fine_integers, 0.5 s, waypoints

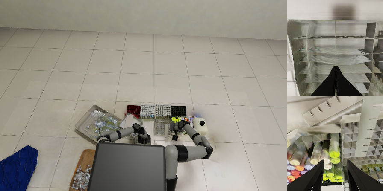R 438 -284 109, 26 -2 -97, 10 99 1, 35. L 308 -22 49, -20 0 -98, -3 100 1, 0. Camera -159 -18 1471, 57 2 -82, 5 -100 2
43814,-28392,10915,1456,28786,-97,3541,30833,-2189,4917,481,-29392,-49,17

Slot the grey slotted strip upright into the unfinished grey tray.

43805,-28398,10915,1457,28788,-100,3478,30877,-2348,3900,506,-29393,138,0
